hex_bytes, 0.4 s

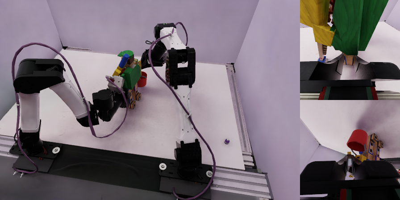R -38 585 822, -41 90 19, 21 29 -93, 13. L -110 625 667, 34 2 94, 94 0 -34, 32. Camera 727, 0 71 70, 100 0 0

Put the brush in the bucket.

8118128887ED7EF802FFF800800800800800800C95
